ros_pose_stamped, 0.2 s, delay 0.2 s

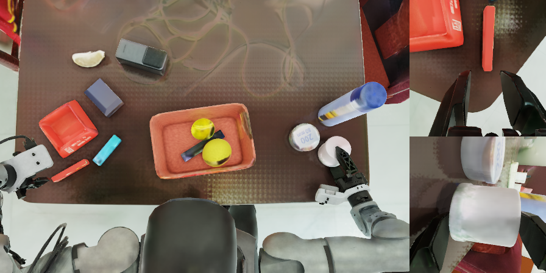R 202 -335 45, 85 27 -45, 43 12 89, 65. L 138 371 89, 7 -23 -97, -85 -52 6, 30. Camera 144 4 849, 12 -1 -99, 3 -100 1
right_pose: {position: {x: 0.2021, y: -0.3351, z: 0.0454}, orientation: {x: 0.507, y: 0.685, z: 0.426, w: 0.305}}
right_gripper: {position: 0.0653}
left_pose: {position: {x: 0.1376, y: 0.3712, z: 0.0889}, orientation: {x: 0.867, y: -0.483, z: 0.088, w: 0.085}}
left_gripper: {position: 0.0304}

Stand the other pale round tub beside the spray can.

right_pose: {position: {x: 0.1986, y: -0.3356, z: 0.0447}, orientation: {x: 0.510, y: 0.685, z: 0.424, w: 0.303}}
right_gripper: {position: 0.0241}
left_pose: {position: {x: 0.1374, y: 0.3711, z: 0.0888}, orientation: {x: 0.867, y: -0.482, z: 0.087, w: 0.085}}
left_gripper: {position: 0.0302}
